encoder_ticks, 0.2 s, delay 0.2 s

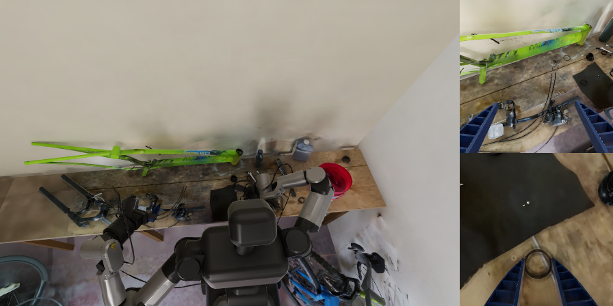R joints 82 -159 -76 -123 108 -40 117, 322 -58 13, 15 34 -93, 91 -42 -1, 35. L joints 47 56 92 -125 -56 -80 -66, 241 409 325, 75 -32 -57, -39 -92 2, 102. Camera -99 45 1293, 51 -3 -86, -9 -100 -2
2982,236,1182,647,3277,1593,3380,35,2579,2687,3090,630,1409,1139,1293,102

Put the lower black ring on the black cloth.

2947,292,1172,600,3231,1578,3355,25,2579,2687,3090,630,1409,1139,1293,102
